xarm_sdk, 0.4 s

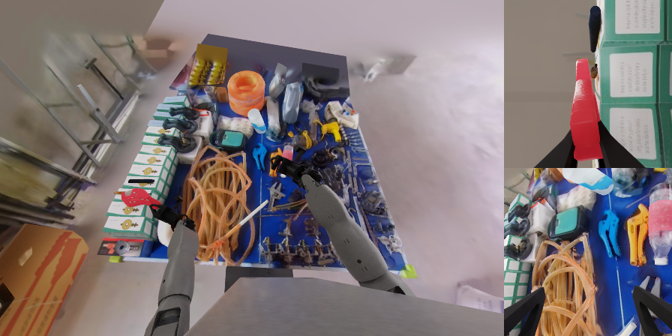R 576 -72 320, 71 35 -61, -6 -84 -55, 89. L 416 548 166, 47 88 1, 1 0 -100, 16. Base. Head 0 60. Camera 162 60 997, 50 0 -87, 0 -100 0
right.set_servo_cartesian([576.3, -72.3, 319.9, -138.3, -34.8, -31.0])
right.set_gripper_position(837)
left.set_servo_cartesian([415.5, 547.7, 165.6, -89.7, -0.4, -28.0])
left.set_gripper_position(155)
base.move(0.0, 0.0, 0.0)
head.move(0.0, 60.5)

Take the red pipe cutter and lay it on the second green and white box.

right.set_servo_cartesian([576.3, -72.5, 319.8, -138.4, -34.8, -31.0])
right.set_gripper_position(848)
left.set_servo_cartesian([408.0, 546.1, 171.5, -91.1, 0.0, -25.0])
left.set_gripper_position(0)
